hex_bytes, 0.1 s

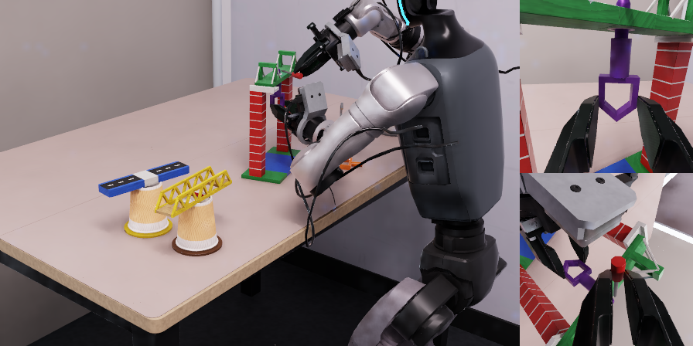R 82 345 1413, -74 64 -20, -52 -74 -43, 10. L 47 427 1449, -61 -20 76, 78 -3 62, 31. Camera 564, 0 37 93, 100 -1 0

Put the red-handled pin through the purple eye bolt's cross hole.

7E3804809800800800FFF82B8048097EA7FF7FCC28
